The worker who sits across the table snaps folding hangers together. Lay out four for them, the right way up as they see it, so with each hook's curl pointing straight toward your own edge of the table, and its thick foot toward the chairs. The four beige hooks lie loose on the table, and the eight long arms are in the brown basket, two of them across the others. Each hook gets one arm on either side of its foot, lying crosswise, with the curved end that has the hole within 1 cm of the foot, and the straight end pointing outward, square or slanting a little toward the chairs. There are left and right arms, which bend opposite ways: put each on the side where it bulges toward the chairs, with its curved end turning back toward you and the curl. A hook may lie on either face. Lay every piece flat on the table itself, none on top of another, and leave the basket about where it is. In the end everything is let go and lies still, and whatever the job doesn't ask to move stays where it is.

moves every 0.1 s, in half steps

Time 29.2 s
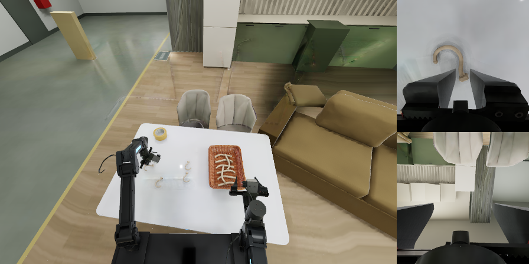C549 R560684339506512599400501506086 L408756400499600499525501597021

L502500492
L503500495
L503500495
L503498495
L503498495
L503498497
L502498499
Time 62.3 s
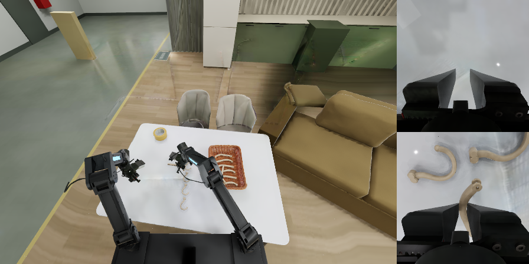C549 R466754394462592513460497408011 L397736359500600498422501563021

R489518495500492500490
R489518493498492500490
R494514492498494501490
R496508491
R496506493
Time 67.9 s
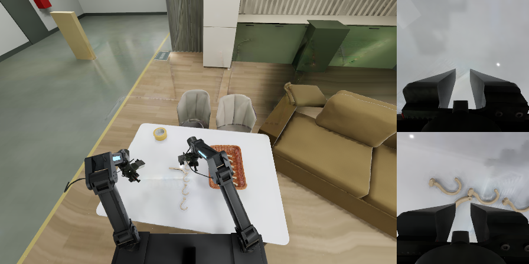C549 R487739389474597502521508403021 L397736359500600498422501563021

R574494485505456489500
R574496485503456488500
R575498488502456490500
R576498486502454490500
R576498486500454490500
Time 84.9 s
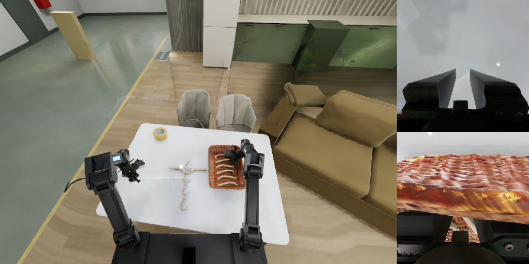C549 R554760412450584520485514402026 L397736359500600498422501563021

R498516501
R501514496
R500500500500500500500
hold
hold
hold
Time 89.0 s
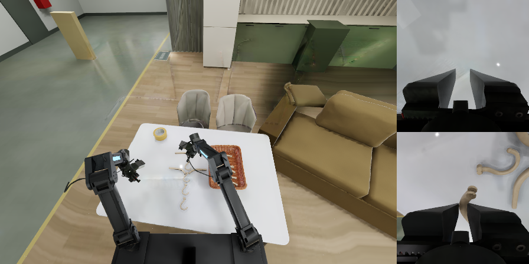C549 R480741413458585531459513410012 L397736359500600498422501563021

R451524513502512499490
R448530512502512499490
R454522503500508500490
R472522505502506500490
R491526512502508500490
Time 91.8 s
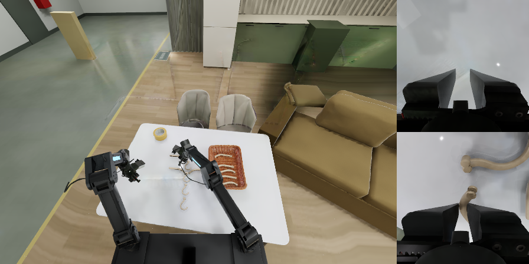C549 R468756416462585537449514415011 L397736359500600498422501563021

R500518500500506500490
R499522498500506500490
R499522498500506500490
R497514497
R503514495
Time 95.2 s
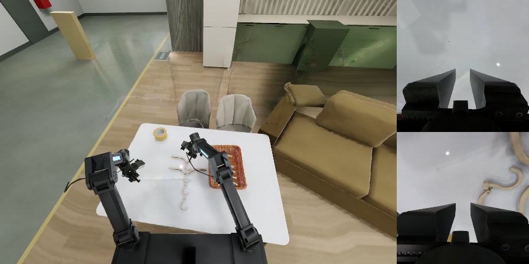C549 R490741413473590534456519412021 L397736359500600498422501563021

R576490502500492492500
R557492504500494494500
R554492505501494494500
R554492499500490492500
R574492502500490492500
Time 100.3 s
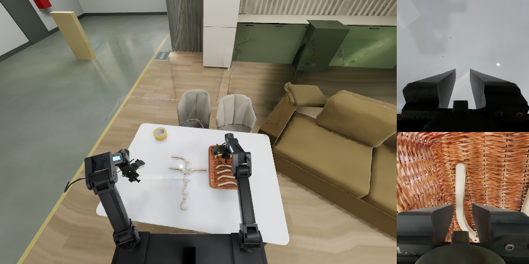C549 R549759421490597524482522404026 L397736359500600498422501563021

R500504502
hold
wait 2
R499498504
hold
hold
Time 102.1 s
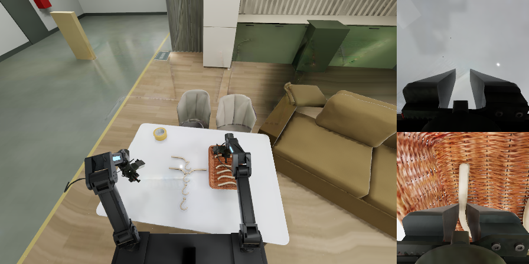C549 R549759421490596524482522404011 L397736359500600498422501563021

R498446500
R492410500500496500491
R484384508504492501491
R450394502504490501491
R421412495504488501491
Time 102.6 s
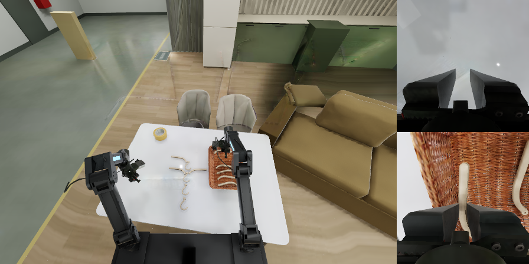C549 R544741421489597523486522403011 L397736359500600498422501563021

R407444491501490502491
R416468489500494502491
R432478493500498500491
R435482496502498500491
R426488498504496501491
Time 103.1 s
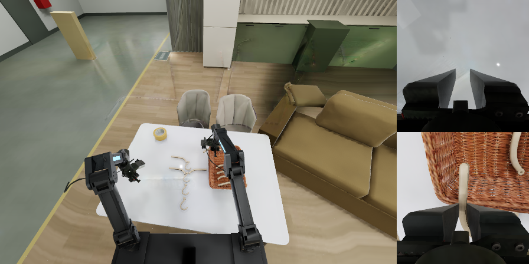C549 R524735418487597522493521403011 L397736359500600498422501563021

R427496494
R427504494502496500491
R429510495502496500491
R431514495
R442530494502498500491
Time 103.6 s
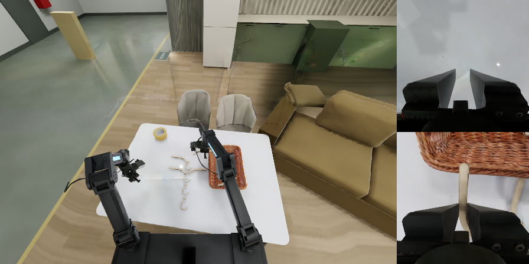C549 R506738416486597522497522402011 L397736359500600498422501563021

R452544494
R463550499502500500491
R479534503
R492526506
R501522511
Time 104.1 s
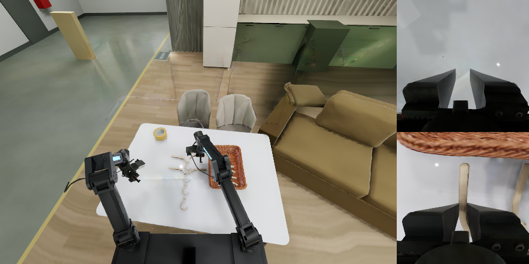C549 R500747414486597521499521402011 L397736359500600498422501563021

R504528509
R505528505
R504520507
R504514509
R504514507
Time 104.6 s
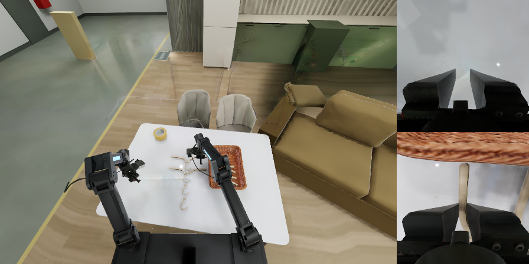C549 R501753414486597521498521402011 L397736359500600498422501563021

R505514505
R502514507
R502512507
R502506507
R502496509
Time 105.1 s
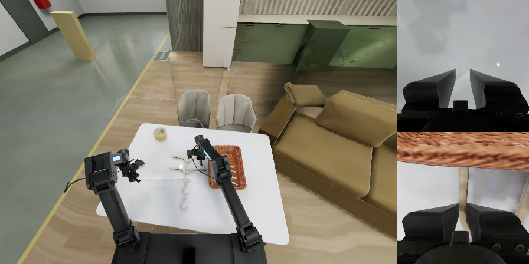C549 R501756414487597521498521402011 L397736359500600498422501563021

R502496509
R502496507
R502496507
R500496506
R500494506
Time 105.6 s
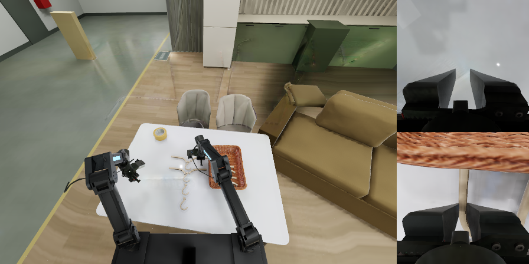C549 R501757414487597521498521402011 L397736359500600498422501563021

R499494506
R499494504
hold
hold
hold
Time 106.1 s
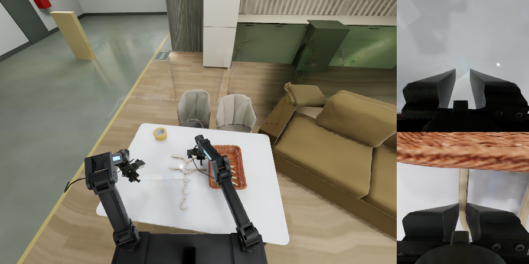C549 R501756415486597522498522402011 L397736359500600498422501563021

hold
R501504502
R501512502500498500491
R501516502
R502524500498496500491
R500524498
R497522495
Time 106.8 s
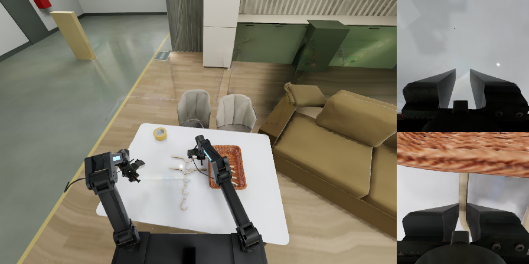C549 R502758416486596523499523403011 L397736359500600498422501563021

R491518496500498502491
R487518495
R487514495
R489508495
R493508496
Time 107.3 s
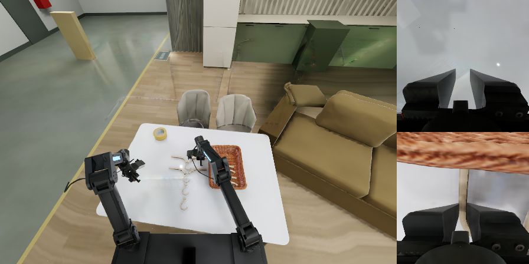C549 R500759416486596524499524403011 L397736359500600498422501563021

R497508497
R498510493
R498510493
R497508495
R497504497
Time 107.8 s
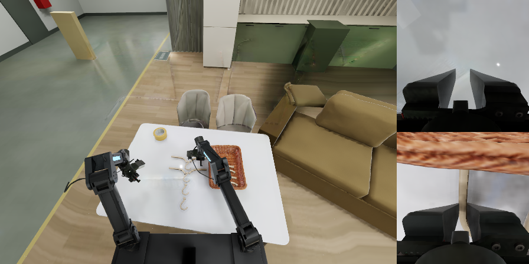C549 R500760416485596523499523403010 L397736359500600498422501563021

hold
hold
hold
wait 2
R500498500500500500514
R500500500500500500511
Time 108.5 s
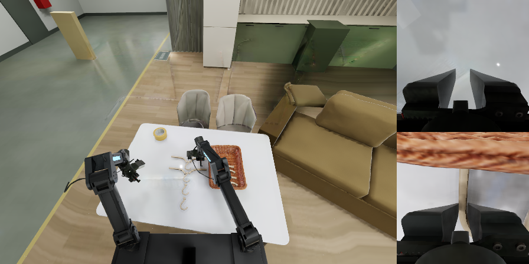C549 R500761416485596523499523403016 L397736359500600498422501563021

R500500500500500500508
hold
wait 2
R502472492498502500500
R504448484494504499500
R520414478493506496500
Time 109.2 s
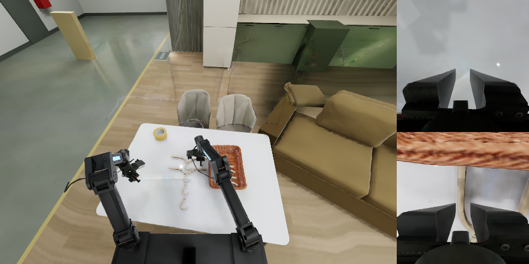C549 R501755413486597520498520402021 L397736359500600498422501563021

R540400471489508495500
R561422470489510495500
R573448473489510495500
R574468475491508496500
R573478479491506494500
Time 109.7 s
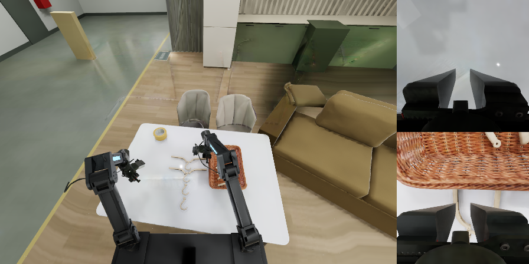C549 R514741407490599513491512401021 L397736359500600498422501563021

R573482481491504494500
R577488482491504496500
R583494482491506494500
R582498484491506494500
R579502483491504494500
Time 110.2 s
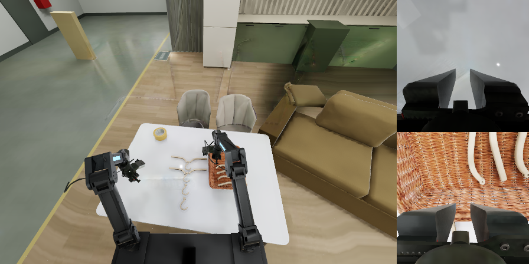C549 R531740403493600507486506401021 L397736359500600498422501563021

R577514482491504494500
R575522482491504494500
R568526484493504494500
R546518491495502495500
R529526493495500495500
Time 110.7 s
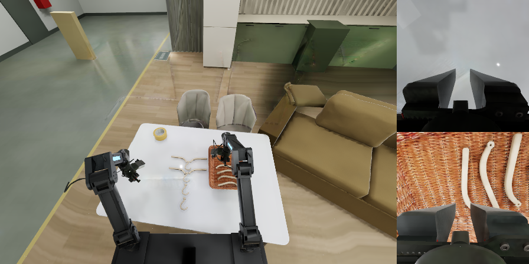C549 R545745400496600502482501402021 L397736359500600498422501563021

R516532494495500495500
R517534496495502495500
R519528499
R516520500
R515518500497502497500
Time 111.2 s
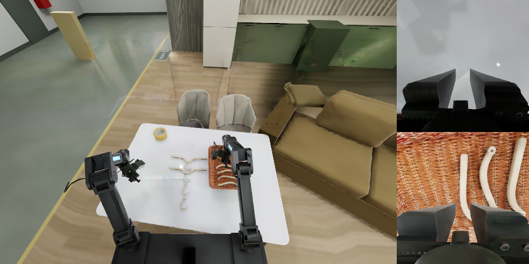C549 R547751400497600500481499402021 L397736359500600498422501563021

R513518497
R514518493495502497500
R512514495
R511512497
R511508499
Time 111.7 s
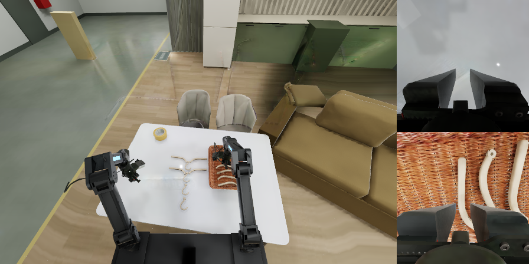C549 R548755399497600498480497402021 L397736359500600498422501563021

R510504500
R508502500
R507500498
R507500498
R504500499
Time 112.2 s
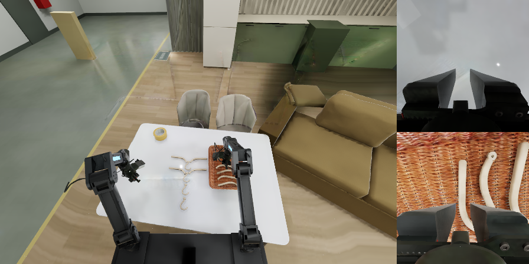C549 R549755399498600498480498402021 L397736359500600498422501563021

R504500499
hold
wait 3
R500506500498500500506
R500512500498500500506
R500516498
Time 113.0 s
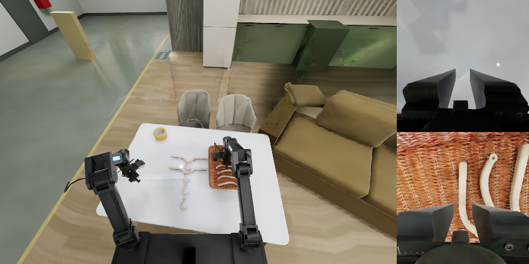C549 R549756399499600497480496402026 L397736359500600498422501563021

R499516498
R500516500
R500516502
R500518500
R500518498
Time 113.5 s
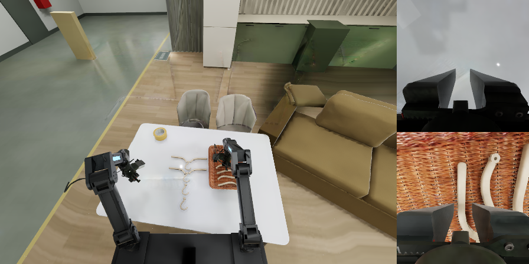C549 R549760399499600497480496402026 L397736359500600498422501563021

R500512500
R500506500
hold
hold
hold
R500500502500500498475
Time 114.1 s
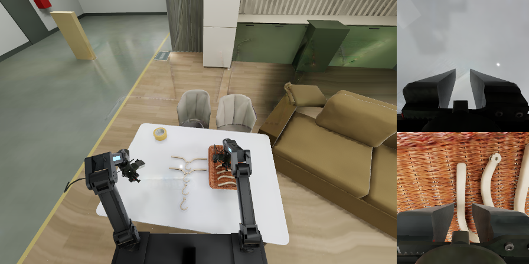C549 R549761398499600496480496402020 L397736359500600498422501563021

R500500500500500498475
R500500500500500500487
R498500500500500500491
R500500500500500500491
R500500500500500500491
R498472500
R496444499500498500491
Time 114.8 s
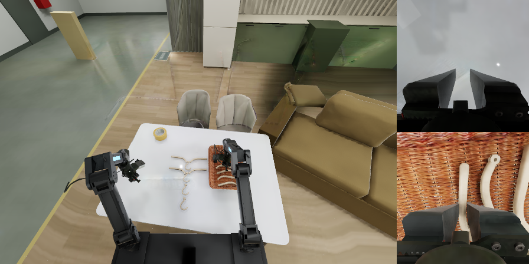C549 R549759398499600496480496402011 L397736359500600498422501563021

R478412488500496500491
R459396482502492500491
R442420469500492500491
R435448465
R437466464498496500491
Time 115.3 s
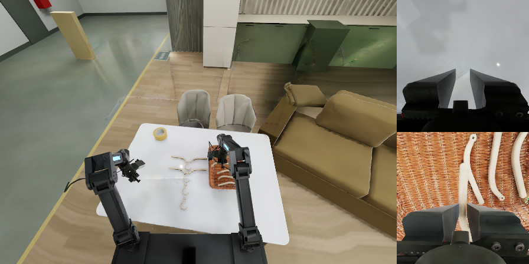C549 R538742393500600496486496401011 L397736359500600498422501563021

R436474466
R434480467502498500491
R432486467502498500491
R457490481
R459490484502498500491
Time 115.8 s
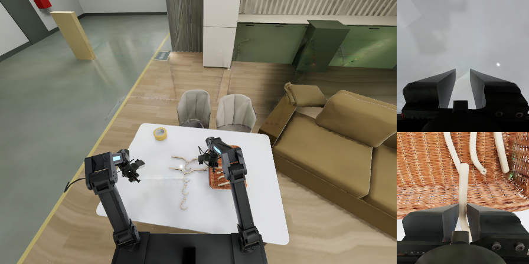C549 R524740385500600496489496401011 L397736359500600498422501563021

R450492477
R432494467502498500491
R424498465503496503491
R430500466503496503491
R434502469
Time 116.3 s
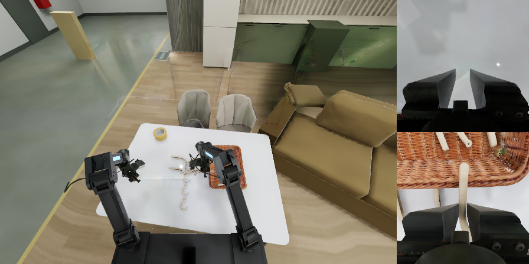C549 R510741377501600496493496400011 L397736359500600498422501563021

R435516469501498502491
R439528470501498502491
R447536472501498502491
R468526482
R487528495
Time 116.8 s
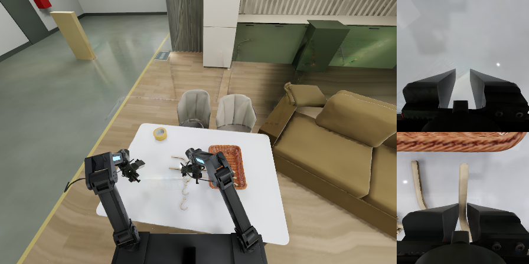C549 R498747371500600497496497400011 L397736359500600498422501563021

R501532502500500502491
R504536499
R502530499
R500522500
R500518500501498502491
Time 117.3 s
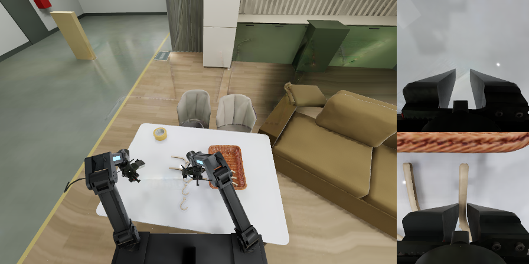C549 R499754370500600497496497400011 L397736359500600498422501563021

R500516500
R500516502
R500516500
R502514500
R502508500
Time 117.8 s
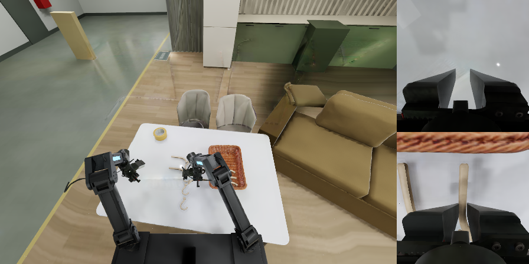C549 R499757370500600498497498400011 L397736359500600498422501563021

R502504500
hold
hold
R500506500500498500491
R502512500498496500491
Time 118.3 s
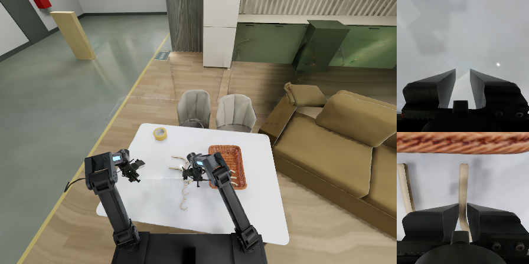C549 R499758370500600498497498400011 L397736359500600498422501563021

R501516502
R501514504500496502491
R501512504
R499510504
R494512500
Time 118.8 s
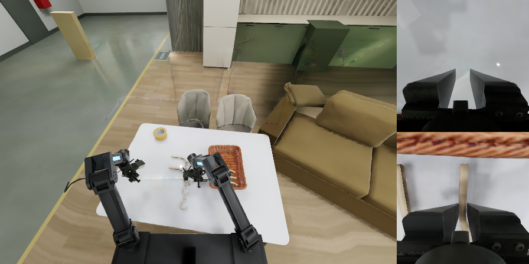C549 R500762371500600497499497400011 L397736359500600498422501563021

R487510501
R485508502
R487502503
R490502500
R490502500
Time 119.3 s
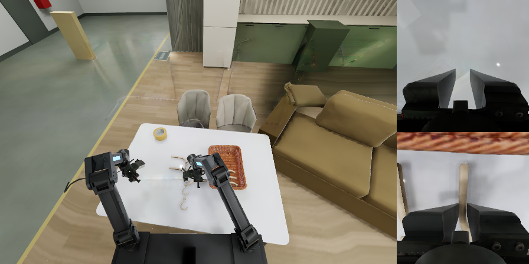C549 R499763371501600497500497400011 L397736359500600498422501563021

R490502500
R490502500
R490502500
R490502500
R492502500
R492502500
R492502498
R488500497
R484500496
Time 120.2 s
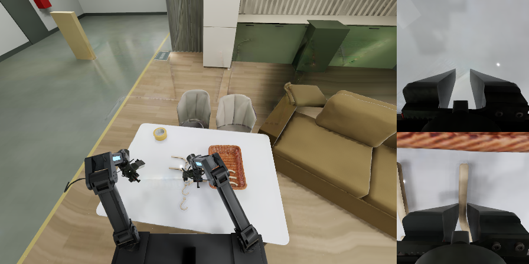C549 R499763371501600497499497400011 L397736359500600498422501563021

R484500496
R486500497
R493500496
R497500497
R497500497
R497500497
R497500497
R497500497
R497500497
hold
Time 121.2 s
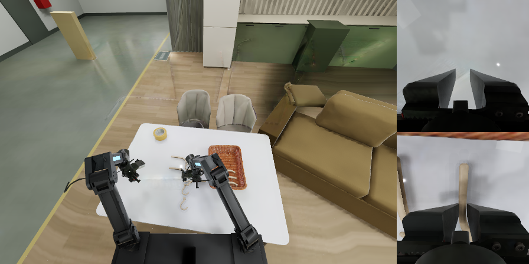C549 R497763371501600497500497400011 L397736359500600498422501563021

hold
hold
hold
hold
hold
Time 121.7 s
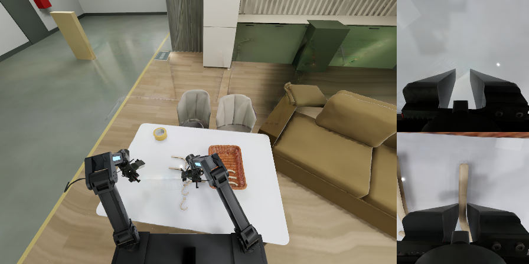C549 R497763370500600497500497400011 L397736359500600498422501563021

hold
hold
R502500500500500498514
R502500500500500498511
R504500501500500498508
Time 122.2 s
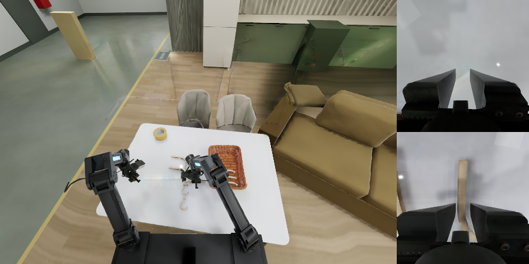C549 R496763370497600496500496400021 L397736359500600498422501563021

R509498506503500495500
R511498507503500495500
R511498507503500495500
R509472504
R507444504
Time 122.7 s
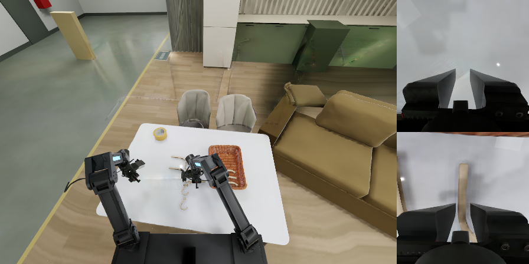C549 R497761370500600497500497400021 L397736359500600498422501563021

R520410509500498502500
R533396515497498505500
R563410522495498505500
R582428527493496504500
R584454527495496505500
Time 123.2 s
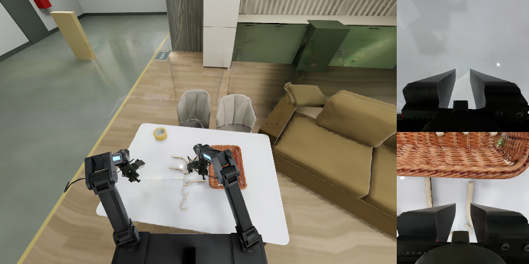C549 R509743376497600495500495400021 L397736359500600498422501563021

R576470525496494507500
R565480522496494507500
R564484524497494505500
R565488527499496506500
R566494525497496505500
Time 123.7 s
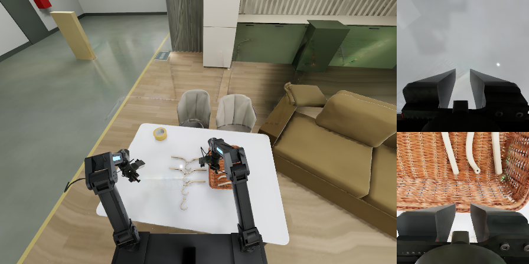C549 R526739382493600493501493400021 L397736359500600498422501563021

R567502521495496505500
R567506521495494505500
R567508521496494507500
R565516518496496507500
R562524517496496507500
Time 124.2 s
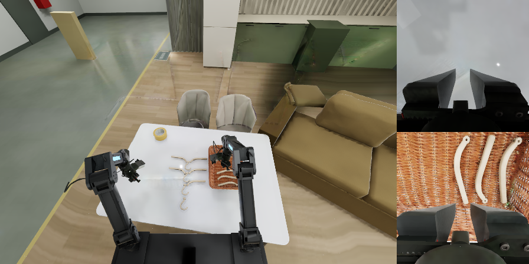C549 R543742388490599491503491400021 L397736359500600498422501563021

R552528513495496505500
R533518508497496503500
R518520502497496503500
R508526500497496505500
R509530498497498505500
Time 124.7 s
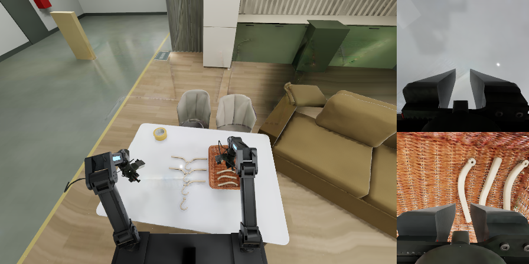C549 R550749390488599488505489401021 L397736359500600498422501563021

R508524500
R505516503
R503514503
R504514501
R504512501
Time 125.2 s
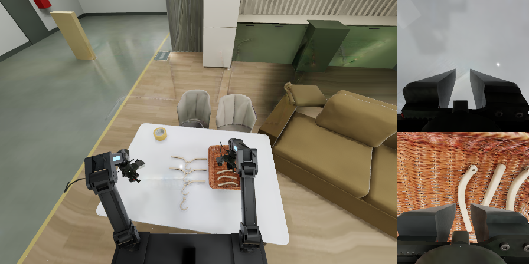C549 R551753390488598488505488401021 L397736359500600498422501563021

R504512501
R504512501499498504500
R501506502
hold
R497496497
